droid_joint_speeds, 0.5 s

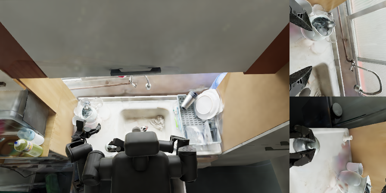R joints -30 -16 80 -112 -33 47 -9, 213 243 201, 16 77 -62, 98 -20 0, 20. L joints 22 11 31 -154 -7 74 -49, 369 343 349, 78 -19 -60, -23 -97 1, 95. Camera -101 -3 1561, 48 -3 -88, -3 -100 1

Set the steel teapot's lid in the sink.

[0.03, 0.09, 0.08, 0.31, 0.12, -0.24, 0.08, 0.92, 0.00, 0.00, 0.00, 0.00, 0.00, 0.00, 0.00, 0.00]
